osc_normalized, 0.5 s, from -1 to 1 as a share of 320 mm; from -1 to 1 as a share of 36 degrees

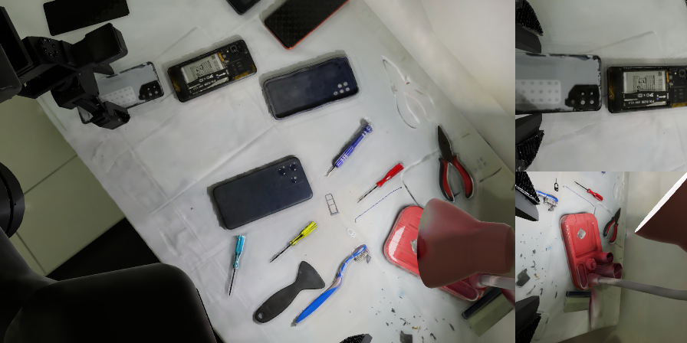R 279 -219 127, 83 14 -54, 16 -99 -1, 82. L 189 413 40, 33 -10 -94, -30 -95 0, 70. Camera 203 24 1022, 9 12 -99, 79 -62 0

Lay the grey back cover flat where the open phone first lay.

[0.000, 0.000, 0.000, 0.000, 0.000, 0.000, -1.00, -0.019, -0.010, -0.105, 0.001, 0.001, -0.019, -0.44]
